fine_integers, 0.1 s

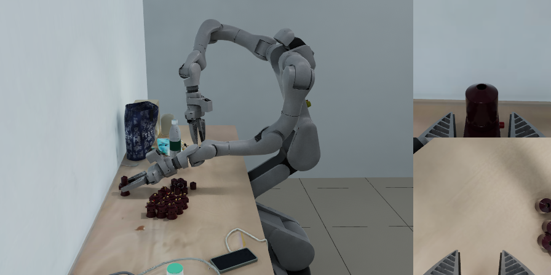R 388 -11 178, -10 10 -99, 71 70 0, 41. L 730 152 42, 91 -5 -42, -6 -100 -1, 55. Camera 552 1782 853, -10 -93 -34, -99 11 0
38786,-1100,17807,-11585,-27730,-792,4073,72994,15198,4171,26230,-832,16784,5539

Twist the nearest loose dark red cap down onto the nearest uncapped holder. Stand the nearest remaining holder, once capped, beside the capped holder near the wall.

38892,-1174,17770,-11531,-27794,-777,4216,72890,15033,4062,26213,-834,16753,5752
